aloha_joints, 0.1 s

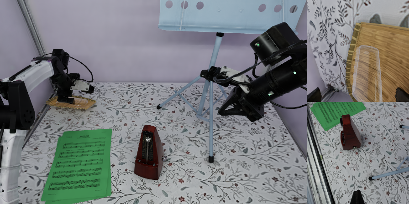R joints 37 81 98 -75 -20 -26, 220 -165 312, 22 56 -80, 93 -37 -1, 0. L joints 0 141 130 -53 1 93, 581 394 83, 44 -3 -90, -89 7 -44, 94. Camera -165 8 671, 76 2 -65, 2 -100 -1
[0.004, 2.460, 2.265, -0.930, 0.025, 1.631, 1.00, 0.639, 1.415, 1.709, -1.304, -0.344, -0.454, 0.00]

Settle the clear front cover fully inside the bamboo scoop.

[0.004, 2.542, 2.385, -1.025, -0.011, 1.551, 1.00, 0.639, 1.415, 1.709, -1.304, -0.344, -0.454, 0.00]
